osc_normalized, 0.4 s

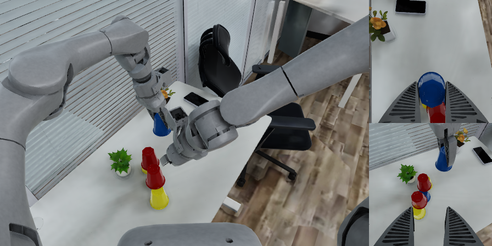R 433 33 263, 44 26 -86, 50 -87 0, 71. L 638 83 218, 17 -15 -97, -65 -76 1, 59. Camera -56 3 899, 71 -1 -71, -2 -100 -2

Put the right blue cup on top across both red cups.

[-0.018, -0.033, 0.033, 0.000, 0.000, 0.000, -0.19, -0.003, 0.001, -0.009, 0.003, -0.002, 0.000, 0.06]
